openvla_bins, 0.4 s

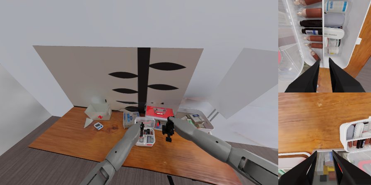R 263 408 761, 0 82 58, -97 -14 19, 43. L 4 442 829, 0 72 70, -5 70 -72, 26. Base. Camera 974, 0 -81 -58

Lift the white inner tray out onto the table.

128 128 128 128 128 128 123 129 135 137 128 128 128 73 128 128 128
